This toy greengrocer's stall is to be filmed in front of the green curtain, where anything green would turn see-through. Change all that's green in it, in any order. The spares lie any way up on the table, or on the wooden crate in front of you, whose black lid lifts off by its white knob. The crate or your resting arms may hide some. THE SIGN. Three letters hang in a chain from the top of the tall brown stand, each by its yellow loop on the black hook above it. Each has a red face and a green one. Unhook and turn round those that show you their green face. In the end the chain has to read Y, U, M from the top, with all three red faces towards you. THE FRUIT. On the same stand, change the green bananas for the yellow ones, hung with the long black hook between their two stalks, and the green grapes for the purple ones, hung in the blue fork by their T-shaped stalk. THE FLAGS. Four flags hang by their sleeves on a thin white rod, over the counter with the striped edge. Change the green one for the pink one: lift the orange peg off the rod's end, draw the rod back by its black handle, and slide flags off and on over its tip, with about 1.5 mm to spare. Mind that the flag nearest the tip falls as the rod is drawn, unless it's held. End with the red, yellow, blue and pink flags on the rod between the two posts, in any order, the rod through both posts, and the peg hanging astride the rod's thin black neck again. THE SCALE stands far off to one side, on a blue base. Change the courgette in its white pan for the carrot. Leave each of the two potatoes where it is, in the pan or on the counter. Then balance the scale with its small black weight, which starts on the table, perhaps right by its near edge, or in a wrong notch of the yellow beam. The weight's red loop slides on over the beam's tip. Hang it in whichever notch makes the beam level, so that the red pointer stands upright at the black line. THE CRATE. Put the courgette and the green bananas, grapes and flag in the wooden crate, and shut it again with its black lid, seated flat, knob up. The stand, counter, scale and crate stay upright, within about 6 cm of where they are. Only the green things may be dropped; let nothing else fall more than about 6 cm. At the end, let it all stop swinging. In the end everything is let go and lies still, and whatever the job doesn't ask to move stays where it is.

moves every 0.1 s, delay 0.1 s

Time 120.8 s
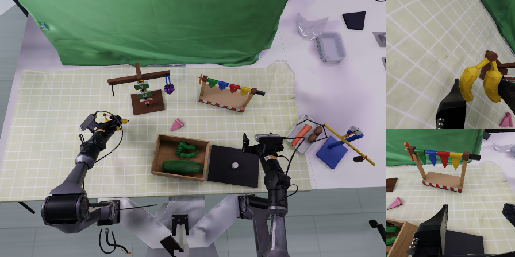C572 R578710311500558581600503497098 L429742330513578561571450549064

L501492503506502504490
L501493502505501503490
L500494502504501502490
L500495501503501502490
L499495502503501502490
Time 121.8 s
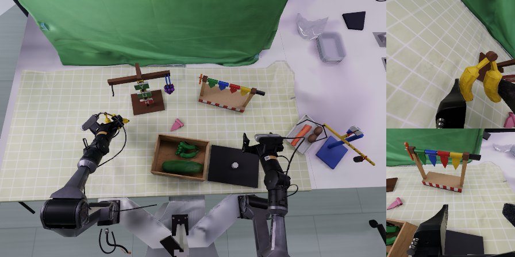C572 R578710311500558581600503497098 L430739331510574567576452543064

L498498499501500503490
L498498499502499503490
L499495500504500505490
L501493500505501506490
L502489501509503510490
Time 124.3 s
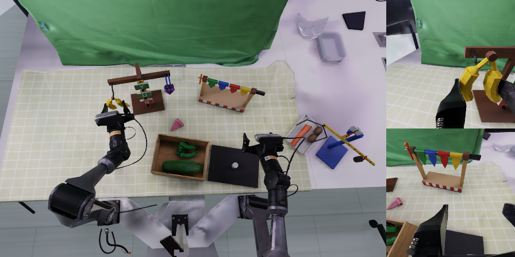C572 R578710311500558581600503497098 L434718343482528594598501518063

hold
hold
L498501505
L496503509501499499490
L495502512
L495501513
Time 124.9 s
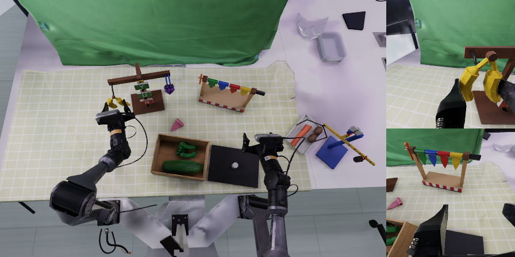C572 R578710311500558581600503497098 L434719345482528594598501518063

L496499513
L497499513
L497499512
L498500512
L499502508
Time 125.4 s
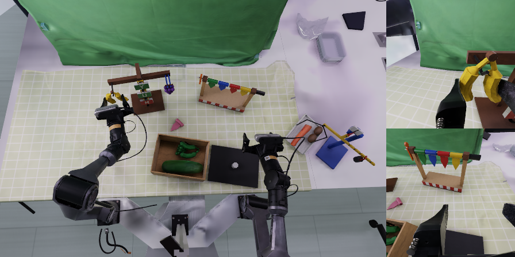C572 R578710311500558581600503497098 L433718350481526595598500520063

L499503504
L499507501
L498509500
L498509500
L497509499
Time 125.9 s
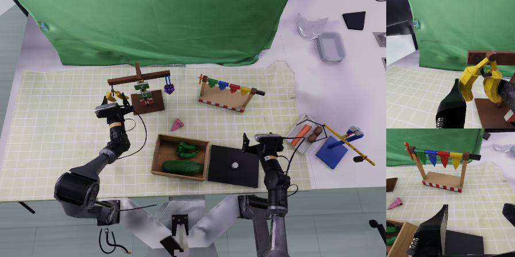C572 R578710311500558581600503497098 L433719352482527595598500519063

L496510498
L496509498
L496509498
L496509498500500500490
L496507497
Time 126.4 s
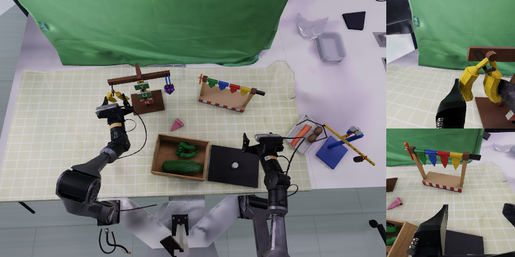C572 R578710311500558581600503497098 L433721352482526595598499519063

L496505497
L496504497
L496504498
L497504498
L497504498
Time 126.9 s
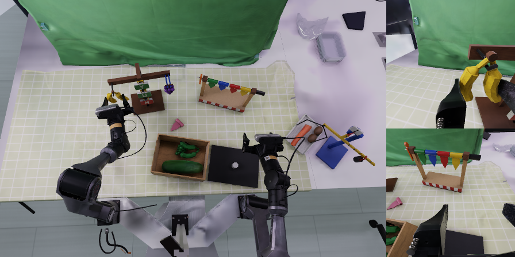C572 R578710311500558581600503497098 L432722352482526595598499519063

L498503498
L498502499
L498501499
hold
hold
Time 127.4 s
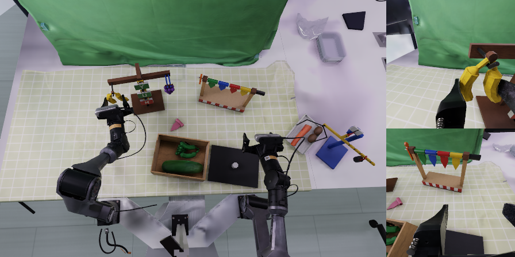C572 R578710311500558581600503497098 L432722352483526595598500518063

hold
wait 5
L499501499500500499523
L500501500500500499523
L501500500500500500514
L504497501
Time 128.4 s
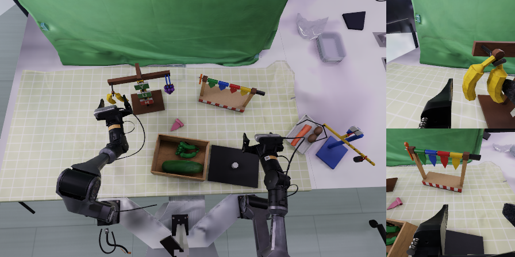C572 R578710311500558581600503497098 L430723351481527594598499519084

L504497502
L504497502
L504497502
L503497502
L502498501
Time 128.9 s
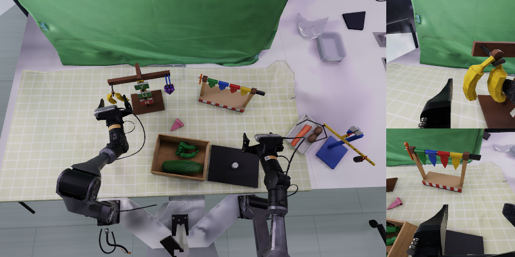C572 R578710311500558581600503497098 L431723351482527595598499519085

hold
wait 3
R494496512502497501500 L504494487501501499500
R488491523504495501500 L507488473
R488490523504495501500 L505489473501501499500
R485487526505495501500 L498493474499500499500
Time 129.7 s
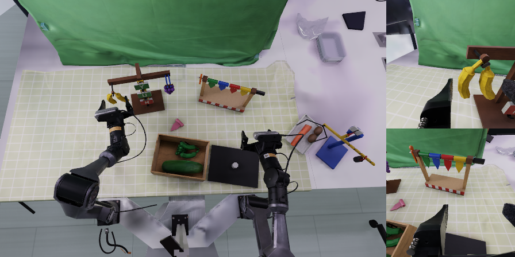C572 R576708314497556583600504501098 L433720347483525595598498518085

R481486530506494501500 L493496476497500498500
R478483534507494501500 L492497474495501498500
R484487526506496501500 L494501480495501499500
R483488525506496501500 L491502483493502498505
R478490528506496501500 L487501485491503497505
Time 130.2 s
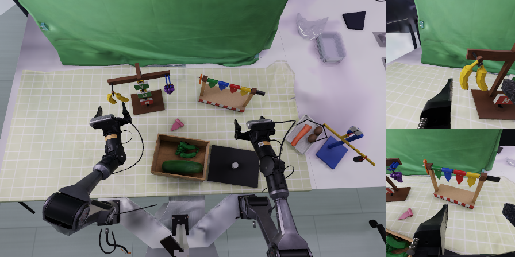C572 R567703325488550586599505510098 L432715338486528595599495516087

R473487532507495502500 L484499484489504497500
R481490524505497501500 L489502487491504499500
R480490522505498501500 L488501480490506500500
R476490524506497501500 L486497472488508500500
R479490520505498501500 L485498463486508502507
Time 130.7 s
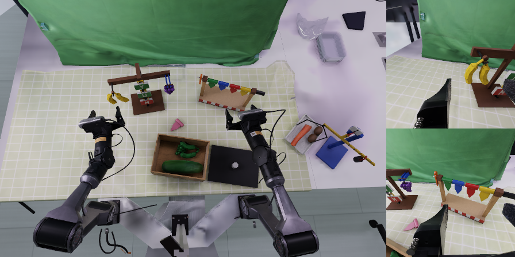C572 R558699334482544588598506517098 L427712333492538592599491513089

R485493515504499501500 L487502457485508503507
R492496509 L491504466488507504500
R495499506 L493507464488506504500
R496500505 L493507461488505504500
R497500505 L495506464489505505500
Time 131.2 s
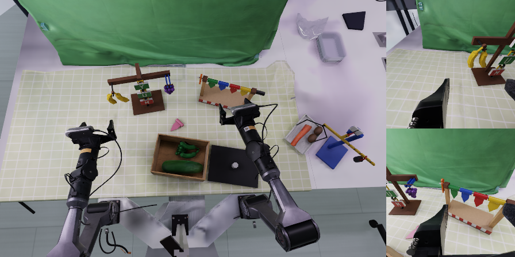C572 R553696338480539590598505520098 L422710318499551586600495505096

R491502509500500501500 L495512467488503504500
R485503514 L494515469487502504500
R475504519502499500500 L496512479491501503500
R468504521503499499500 L497508489495501502500
R465504521503499499500 L498503496
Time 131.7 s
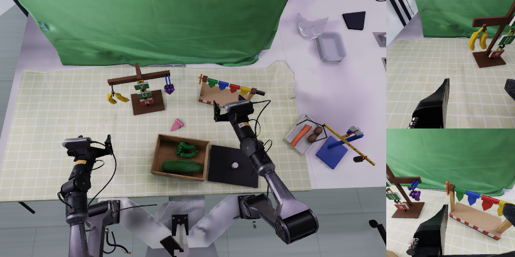C572 R546697343477538590597507522098 L420712306499562578600500501096

R464505519503499499500 L499503498
R463506517503499499500 L500503498
R461507515503499498500 L500502498
R472506511 L500502498
R472509508502501497500 L499503499
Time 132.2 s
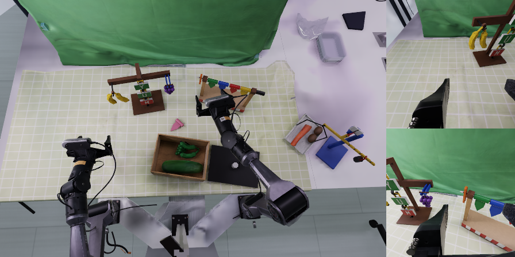C572 R529699349475535590597505525098 L420712306499562578600501501096

R468511507502501497500 L499502499
R463513506502501497500
R472511504
R472513501501501497500
R469515499501501496500
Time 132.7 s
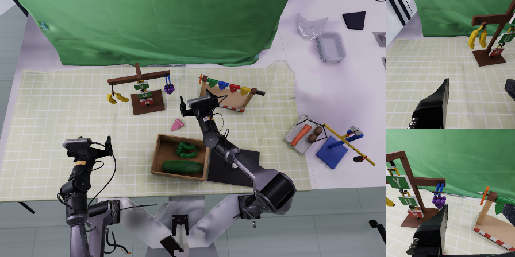C572 R515704350475534591597502526098 L420712306499563578600501501096

R464518498501501495500
R473515498501501495500
R473514496501501496500
R469514494502502496500
R465516493502502496500
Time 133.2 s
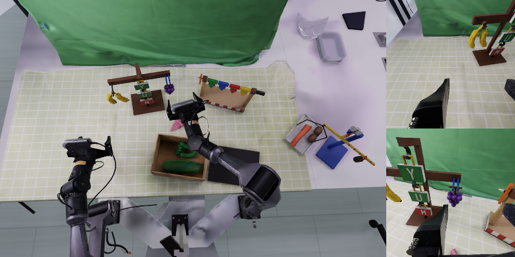C572 R502709348477533592597496525098 L420712306499563578600501501096

R473513493501501496500
R472507497502502498495
R468501501503503500495
R462498503504503501500
R471500501502502501500
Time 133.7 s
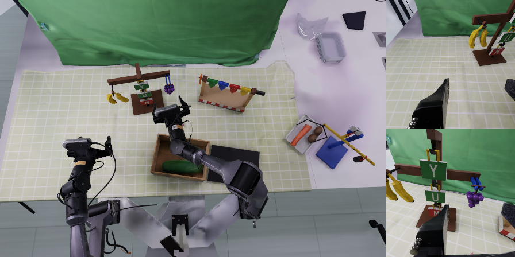C572 R488712347479530593597494523094 L420712306499563578600501501096

R472497503502502502493
R473494505503503504493
R472492505503503504500
R475494503502502504500
R483497502
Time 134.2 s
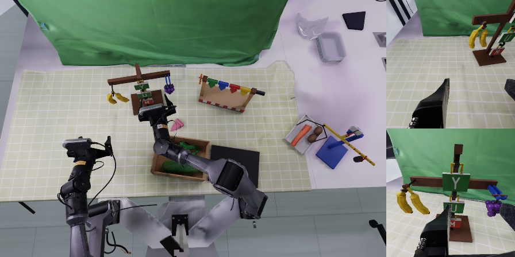C572 R475709348480525595598500521087 L420712306499563578600501501096

R488497501501501502500
R491496501501502502500
R491496500
R492496499501501501500
R493497499
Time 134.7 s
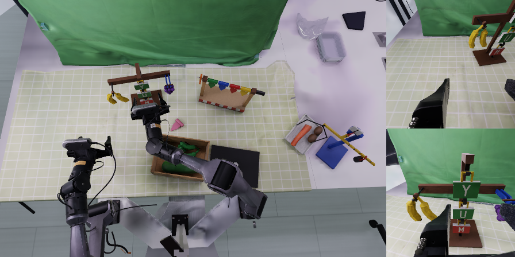C572 R469706348480522595598504519087 L420712306499563578600501501096

R493498499501501501500
R493498500
R493498500501501501500
R496500500
R498502499
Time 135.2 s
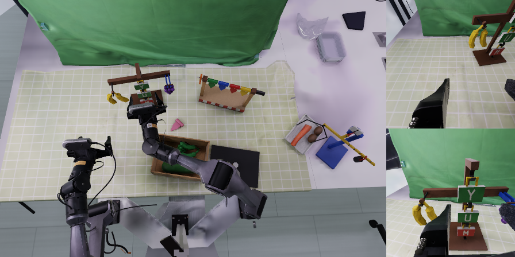C572 R466704348480520596598507519087 L420712306499563578600501501096

R499503499
R499503500
R500503500
R500503500
R500502500
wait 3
